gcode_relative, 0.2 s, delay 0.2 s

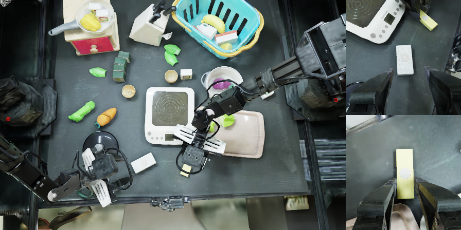R -194 -50 17, -52 26 -81, 44 90 0, 24. L -214 132 85, 24 -71 -67, -92 -38 8, 47. Camera -263 3 881, 24 -1 -97, -6 -100 -1

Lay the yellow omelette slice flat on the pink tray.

T1 G91 G1 X2.2 Y-0.4 Z17.7 A7.3 B-3.8 C-0.9 S0.0
T2 G91 G1 X4.7 Y-2.6 Z12.5 A-4.3 B6.0 C1.4 S45.8
